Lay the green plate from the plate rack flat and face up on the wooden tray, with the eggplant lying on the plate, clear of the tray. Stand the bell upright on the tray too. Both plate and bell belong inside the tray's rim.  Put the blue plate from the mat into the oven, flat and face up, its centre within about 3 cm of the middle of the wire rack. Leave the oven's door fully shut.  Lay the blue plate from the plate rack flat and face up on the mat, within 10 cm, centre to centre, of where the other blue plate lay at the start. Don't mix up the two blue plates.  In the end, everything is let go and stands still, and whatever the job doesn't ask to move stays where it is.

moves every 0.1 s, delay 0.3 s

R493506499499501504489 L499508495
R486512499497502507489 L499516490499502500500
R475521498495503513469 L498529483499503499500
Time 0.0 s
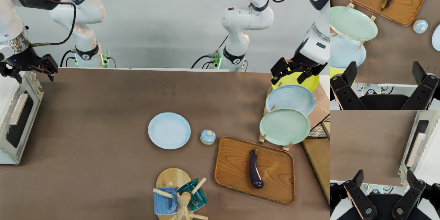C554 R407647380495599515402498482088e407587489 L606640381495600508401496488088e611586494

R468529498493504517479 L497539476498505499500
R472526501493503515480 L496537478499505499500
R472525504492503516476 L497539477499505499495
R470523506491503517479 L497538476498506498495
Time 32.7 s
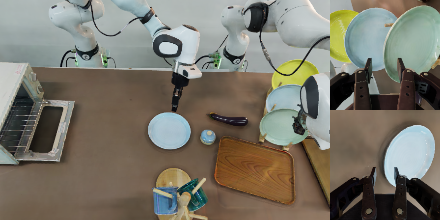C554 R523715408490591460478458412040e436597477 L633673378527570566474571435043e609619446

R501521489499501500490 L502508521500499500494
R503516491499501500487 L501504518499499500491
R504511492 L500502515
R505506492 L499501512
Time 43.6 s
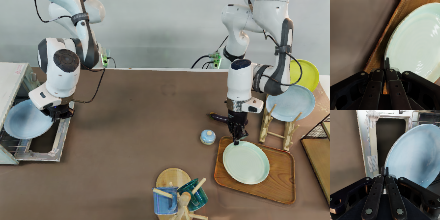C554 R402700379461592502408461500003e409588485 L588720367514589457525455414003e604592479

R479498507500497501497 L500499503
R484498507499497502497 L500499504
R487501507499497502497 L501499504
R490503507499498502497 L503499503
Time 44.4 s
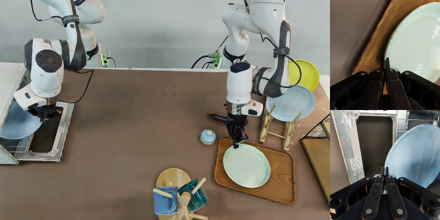C554 R392701379462593502407462500003e407588485 L587720364514589457527455415003e601593478

R496505504 L497499502
R496505504 L497499501
R496504503
R495503503
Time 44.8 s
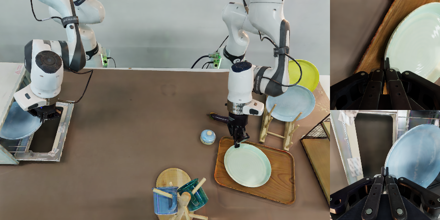C554 R391703380463593502407463500003e407588485 L588720365514589458526455415003e599593479

R495502503
R495502502
R496502502
R496502502
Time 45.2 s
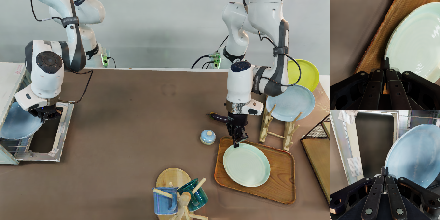C554 R391704380463593502407463499003e407588485 L587720365514589458527455415003e599593479

R497502503
R498501502
hold
hold
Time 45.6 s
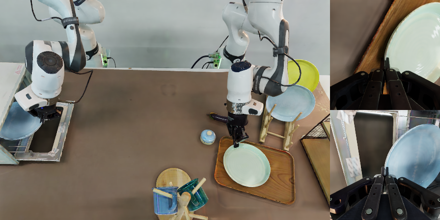C554 R390704380461592501408462498003e407588485 L587720365514589458527455415003e599593479

hold
hold
hold
hold
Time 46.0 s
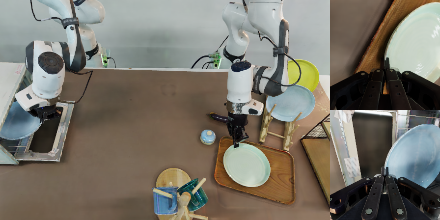C554 R390705380461592501408461499003e407588485 L587720365514589458527455415003e599593479

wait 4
R500499501500499500514 L500500500500500500514
R500499501500499500509 L500500500500500500509
R500499501500499500509 L500500500500500500509
hold
hold
R500502501
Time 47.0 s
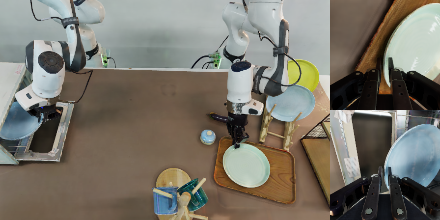C554 R390704380461592500408461499013e407588485 L587720365514589457527455415013e599593479

R500502500
hold
hold
hold
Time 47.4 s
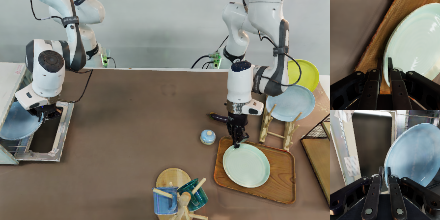C554 R390704381461592500408461499012e407588486 L587720365514589457527455415012e599593479

hold
R504493499501500500508 L500493504500500500507
R507485499501500500508 L498486508500500500507
R512479499501500501514 L497478512500500500514
R517474499501501503507 L497473516500500500507
R525482500501501508500 L499469521501500500509
R532492500500501512495 L500467524
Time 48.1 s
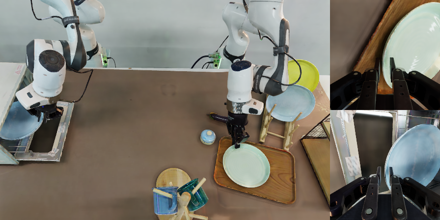C554 R391703380461592500408461498020e407587486 L587719365514589457527455415018e600592480

R537503499500502517489 L501470529504504500507
R539510497500502519489 L500473534507507500505
R539516494500502519488 L499483538511512500512
R538520490500503520494 L499491539514516500508
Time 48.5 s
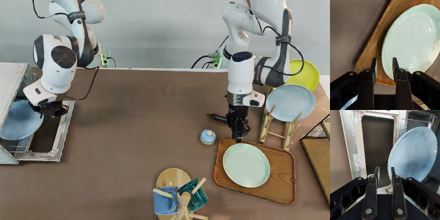C554 R397698381454589499411454497024e409587488 L586711369513589457526455415027e604589487

R536522488500503520489 L498498537516518500515
R535523487500503520495 L498502534516519500508
R530528486499503517491 L498504531516519500515
R524530487499503514500 L498504528515518501508
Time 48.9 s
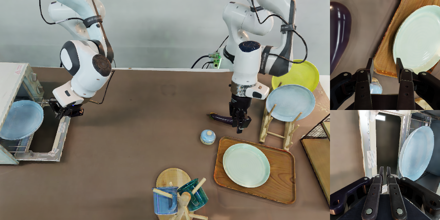C554 R408700383438579497421438496009e413589483 L586706378508594466515465408039e609586495

R516525489499503510500 L499502520511513501508
R508523490500503507500 L499500517510511500509
R504519491499503505500 L499498514509510500508
R502517493499503504500 L499498513509510500507
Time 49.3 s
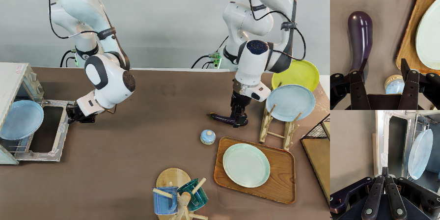C554 R416707381427569497431427496001e419594473 L585708388502598481496481402055e611585498

R501515494499503504500 L500496509507508500500
R501514494499503504500 L500496506505506500506
R502514493499503503500 L500496505505505500506
R502514493499502503500 L500496505505505500506
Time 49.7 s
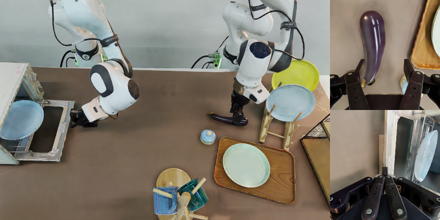C554 R416712381425567498434425496000e421598468 L585710393500600491485491402063e611585498

R501515492499502503500 L501496505505506500500
R501516492498502502500 L501497505505506499500
R502514492498502502500 L501497502504504499500
R502511492498502502500 L501496499
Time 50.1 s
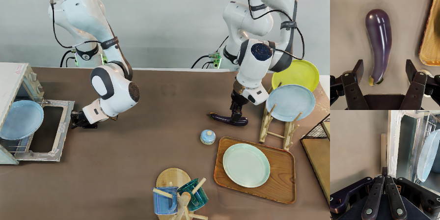C554 R416715381425566498434425496000e421599466 L585710396500600496478496402070e611585498

R502508492499502502500 L501496496
R503507492498502502500 L501496495
R503507492498502502500 L501496495
R503507492498502502500 L501497495
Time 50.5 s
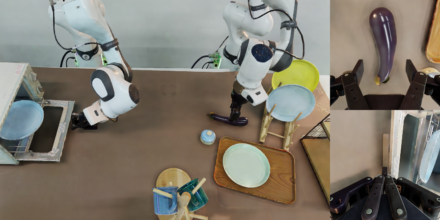C554 R416717381424565498435424496000e422599465 L585710398500600500473500404070e611585498

R503507493 L501497495
R502505495 L501499496
R501502498 L501501497
L501502499
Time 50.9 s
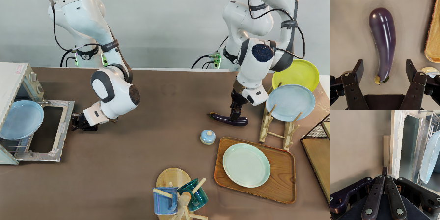C554 R416718380424565498435424498000e422600464 L585709398500600500473500404070e611585498

R499496501 L501503499
R499495502 L500503499
R499496502 L500503499
R499497503 L500503499
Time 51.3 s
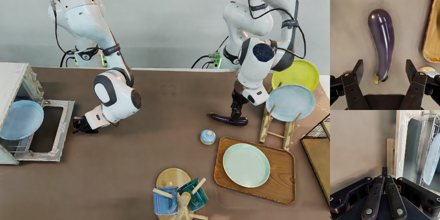C554 R417720378423564498436423499000e424602462 L585709397500600500474500404070e611585498

R499498503 L500502499
R500498502 L500501498
R500498502
R500498502
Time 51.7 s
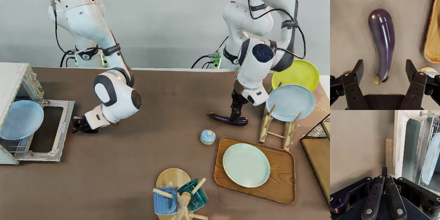C554 R416719378423564499436423499000e424602462 L585709398500600501474501404070e611585498

R500498502
R500498502
R500498502
R500498502
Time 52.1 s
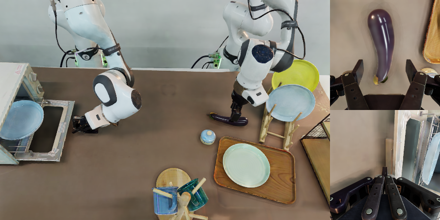C554 R416719378423564499436423499000e424602462 L585709397500600501474501403070e610585498

R500499503
R499500503
R499500503
R500501502
hold
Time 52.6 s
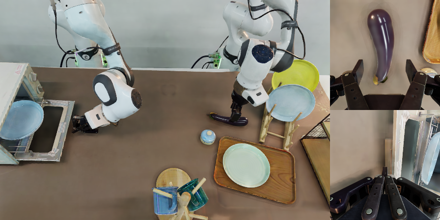C554 R416718378423564498436423499000e424602463 L585709397500600501474501403070e610585498

hold
hold
hold
L500508500
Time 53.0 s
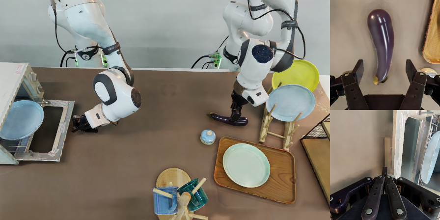C554 R416718379423564498436423499000e423601463 L585709397500600501474501403070e610585497

L500516500
L500525500
L500532502
L500533502
L499532503
L499527502
L499522502
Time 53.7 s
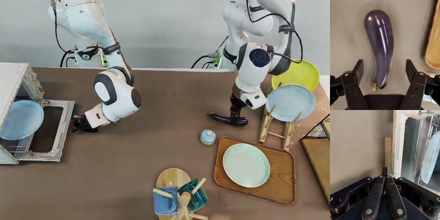C554 R416718379423564498436423499000e424601463 L585715397501600500475500403070e608586495

L498514502
L498508503
L498504503
L497502503500501503500
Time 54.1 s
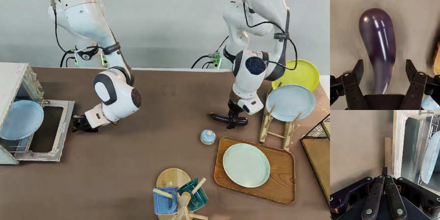C554 R416718379423564498436423499000e424601463 L586722396502600500475501403070e604587490

L498501503500501503460
L498502503500501503460
L499502503500501502460
L500501503500501501460
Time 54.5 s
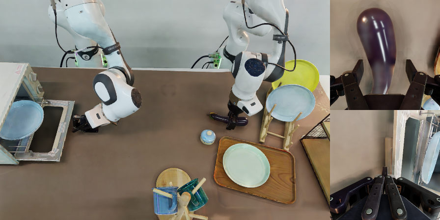C554 R417719379423564498436423499000e424601463 L585723396502600500476501403069e603588489

L500500502500501500464
L500500503500500500468
L500500503500500500468
L500500503500500500468
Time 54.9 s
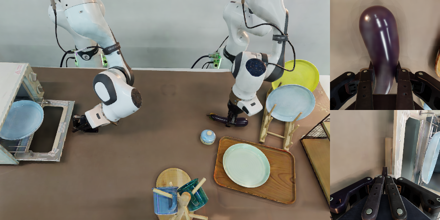C554 R417719379423564498436423499000e423601463 L585724397500600500475501403032e603588489

L500500503
L500500503
L500500503
L500500503
L500491503
L500482503
L500466503
L501450503
L503451502
L504458501
L506471501
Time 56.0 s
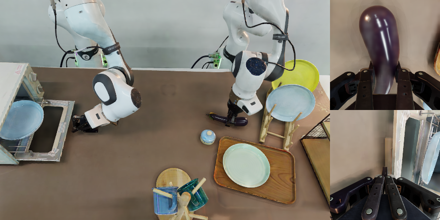C554 R416719379423564498436423499000e423601463 L584722397500600500474500403032e605587491

L508483500
L509489499500499497490
L510491499500499496490
L510491499500499496490
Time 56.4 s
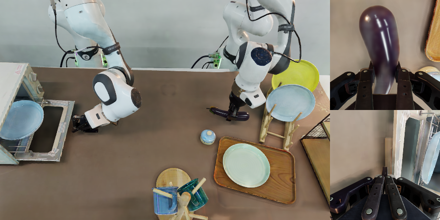C554 R416719379423564498436423499000e423601463 L583713397497600500473499404032e609586496

L510491499500499496490
L508491499
L505491499
L502493499
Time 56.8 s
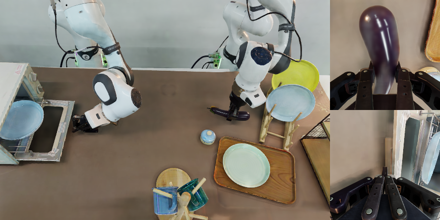C554 R416719379423564498436423499000e423601463 L583712397498600500473500404032e609585497

L500496500
hold
hold
L500502500
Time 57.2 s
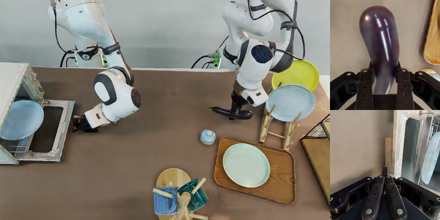C554 R416719379423564498436423499000e423601463 L585710397500600500474500403032e610585498

L500502500
L500502500
L500502500
L500502500
L500502500
L500502500
L500502500
R497502500 L502502491
R494505500 L503502481
R491508500 L506502467
R488511500 L507503454
R487513500 L507505445
R489511499 L503507454
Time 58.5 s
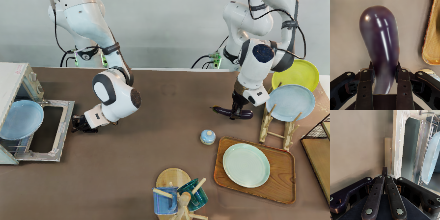C554 R416719379423564499436423499000e423602463 L586709396500600499475499403032e610585497

R490509499 L502508456
R491506498 L501508457
R492504497 L502506452502500503490
R492502497 L503505447502500503490
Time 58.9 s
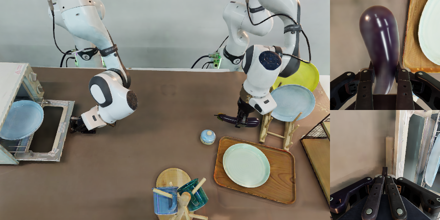C554 R413722379424565500435424499000e422602462 L589708385502600498475499403032e606587490

R492502497 L504506443502501503490
R493501497 L501507454
R493501497499498502500 L500509453
R493501497499498502500 L499509451
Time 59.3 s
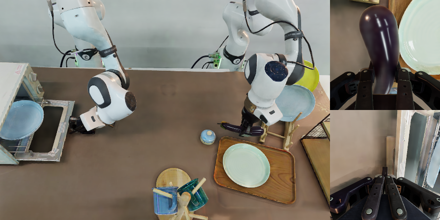C554 R412723380424565501435424499000e422602461 L592708374502600499475500403032e601591482

R493501497499498502500 L499508446501501503490
R493501497499498502500 L498508455501501503490
R493500497 L498510457501501503490
R495500498 L497512458501501504490
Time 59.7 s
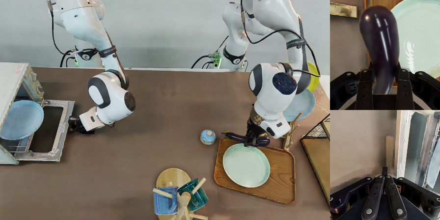C554 R412723380424565501435424499000e422602461 L594708362503600500475500403032e597596473

R498499499 L496517460501502504490
R498498499 L496522462501502504490
R499498499 L495522471501502504490
R498498499 L493525479501502505490
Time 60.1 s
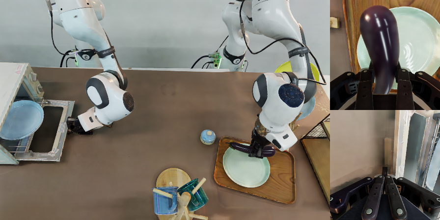C554 R410723379424565500435424498000e422602461 L596708352504600500476501403032e595602465

R498498499 L491525486501502505490
R498498499 L491523490500501505490
R498498499 L491521491500501505490
R498498500 L491519491499501505490
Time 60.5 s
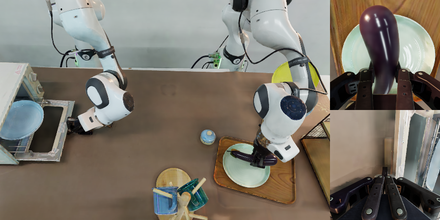C554 R410723379424565499435424498000e422602461 L597712345504600500476501403032e594607459

R498498500 L492519490499501505490
R497498500 L492519490498501505490
R497498500 L492519490498501505490
R497498500 L493519490498501505490
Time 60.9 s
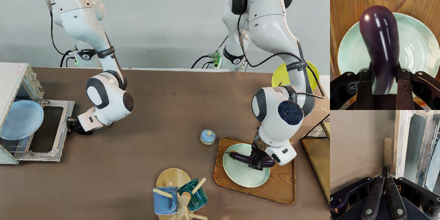C554 R410723379424565499435424498000e422602461 L597716345505600502475503403032e593609458

R497498500 L493518491498501505490
R497498500 L493517491499501505490
R497498500 L493516491499501505490
R497498500 L493516491499501505490
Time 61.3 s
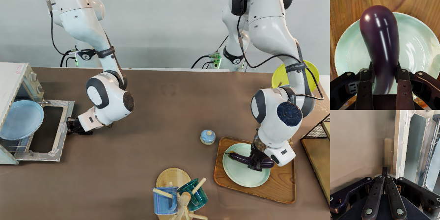C554 R410723379424565499435424498000e422602461 L597717345504600502475503403032e593610457

R497498500 L493516491499501505490
R497498500 L493515491499501505490
R497498500 L494514492499501504490
R497498500 L495510493
R497498500 L496509494
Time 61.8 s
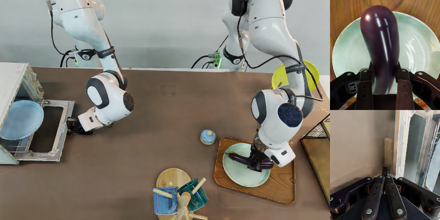C554 R410723379424564499436424498000e422602461 L597718345502600501475502403032e593610457

R497498500 L497509495
R497498500 L499507496
R497498500 L501505497
R497498500 L502503498
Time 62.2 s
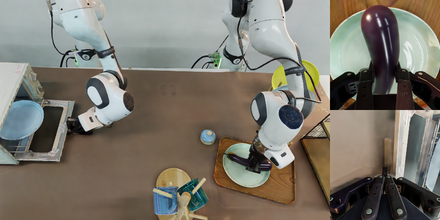C554 R410723379424564499436424498000e422602461 L595720344500600501475501403032e594611456

R497498500 L503502498
R497498500 L503502498
R497498500 L503502498
R497498500 L503502498
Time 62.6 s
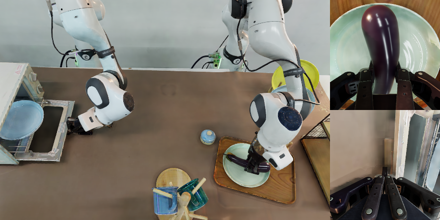C554 R410723379424564499436424498000e422602461 L594721343499600501474501403032e593612455

R497498500 L503502498
R497498500 L503502498
R497498500 L503502498
R497498500 L503502498
R497498500 L503502498
R497498500 L503502499499500499528
R497498500 L503502499499500499528
R497498500 L503502499499500499528
R497498500 L502501500500500499521
R497498500 L499496502500500500507
R497498500 L498493503
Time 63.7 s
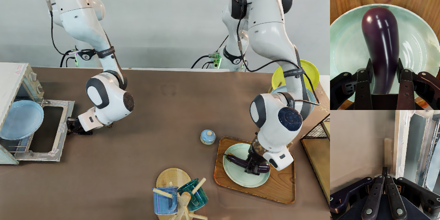C554 R410723379424564499436424498000e422602461 L595721343500600500475500403046e593612455

R497498500 L498493503
R497498500 L498493503
R497498500 L498493503
R497498500 L498494504
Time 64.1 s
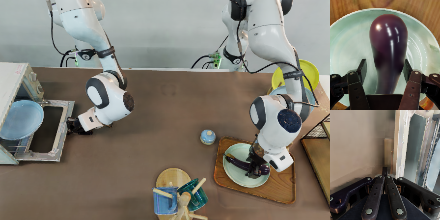C554 R410723379424564499436424498000e422602461 L596723342500600500475500403060e593613454

R497498500 L498495504
R497498500 L499496505
R497493500 L499489505
R498488500 L500483505
